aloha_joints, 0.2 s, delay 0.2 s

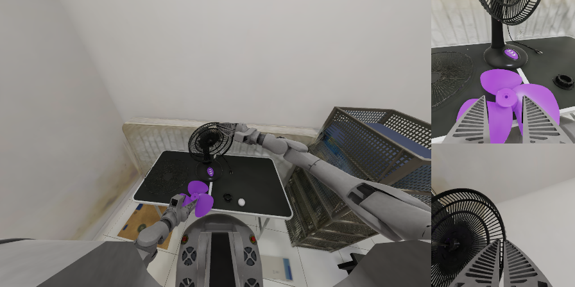R joints -45 -42 -36 -85 -24 31 8, 517 5 447, 59 81 -4, 28 -15 95, 4. L joints 109 20 7 -112 -10 17 -2, 263 177 84, 77 -23 -60, -29 -96 -1, 69. Base. Camera -108 24 811, 78 0 -62, 0 -100 0
[1.902, 0.351, 0.121, -1.952, -0.170, 0.295, -0.038, 0.57, -0.790, -0.731, -0.625, -1.482, -0.413, 0.535, 0.146, 0.03, 0.000, 0.000, 0.000]

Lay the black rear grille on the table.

[1.902, 0.351, 0.121, -1.952, -0.170, 0.295, -0.038, 0.58, -0.787, -0.728, -0.629, -1.476, -0.413, 0.541, 0.146, 0.00, 0.000, 0.000, 0.000]
